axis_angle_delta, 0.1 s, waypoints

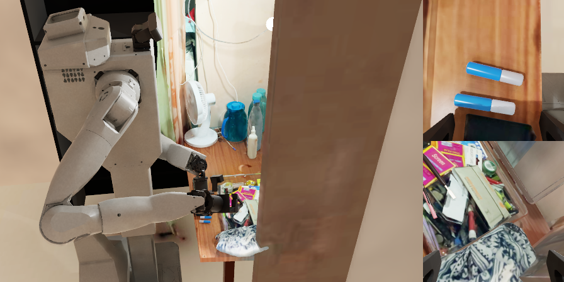R 379 -342 216, 66 48 -58, 74 -51 43, 88. L 294 -163 15, 0 -51 -86, -100 0 0, 71. Camera 144 -1528 1330, 11 82 -56, 99 -13 0

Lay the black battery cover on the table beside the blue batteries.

right position: 0.0 0.0 0.0; rotation: 0.84 0.47 0.28 0.5; gripper: 8.9
left position: 0.0 0.3 -0.1; rotation: 0.74 -0.12 -0.66 0.7; gripper: 6.7
